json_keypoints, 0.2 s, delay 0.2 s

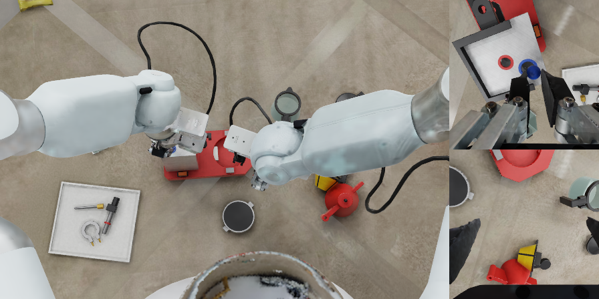R 403 -100 181, 23 -2 -97, 87 -44 21, 95. L 442 101 185, 0 -1 -100, -92 40 0, 13. Camera 102 24 1435, 25 -3 -97, -11 -99 0
{"right": {"points": [376.3, -97.1, 297.9, 353.4, -74.3, 169.0, 453.4, -124.9, 193.2]}, "left": {"points": [442.0, 101.9, 304.5, 426.6, 107.1, 184.5, 456.5, 94.1, 184.6]}}

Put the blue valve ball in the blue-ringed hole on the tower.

{"right": {"points": [357.5, -83.2, 274.7, 327.7, -79.0, 145.1, 438.3, -96.4, 169.8]}, "left": {"points": [445.7, 99.0, 300.2, 436.5, 103.0, 180.2, 454.8, 94.9, 180.2]}}
